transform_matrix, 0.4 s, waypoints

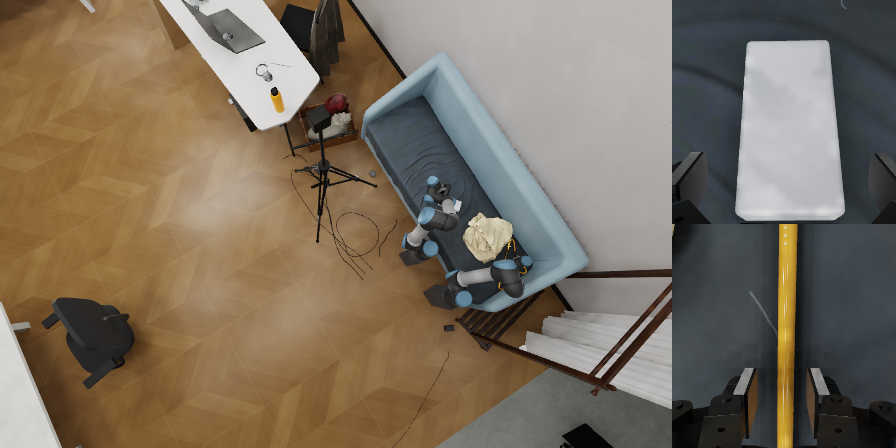R 521 -215 489, 0 0 -100, 64 -77 0, 28. L 374 479 599, 39 -50 -78, -79 -61 0, 85. Camera -713 368 3077, 9 15 -98, 86 -52 0
right matrix: 0.767 0.641 -0.004 0.521 0.641 -0.767 -0.003 -0.215 -0.005 0.000 -1.000 0.489; gripper: 0.028
left matrix: 0.475 -0.790 0.388 0.374 -0.615 -0.613 -0.496 0.479 0.630 -0.003 -0.777 0.599; gripper: 0.085

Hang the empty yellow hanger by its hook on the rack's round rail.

right matrix: 0.769 0.639 0.000 0.524 0.639 -0.769 -0.004 -0.215 -0.003 0.003 -1.000 0.475
left matrix: 0.475 -0.790 0.388 0.374 -0.615 -0.613 -0.496 0.480 0.630 -0.003 -0.777 0.599
